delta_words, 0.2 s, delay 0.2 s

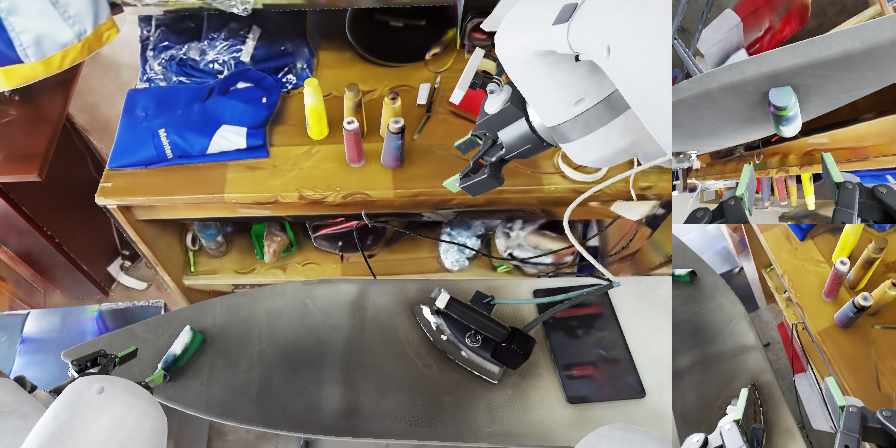R 131 631 489, -55 81 20, 34 0 94, 71. L -392 872 279, 48 61 63, -80 1 60, 66. Camera 845, -6 84 53, 100 8 0

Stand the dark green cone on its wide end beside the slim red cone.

R right 0 close 1 L left 2 down 14 away 3 tipaway 0 close 1
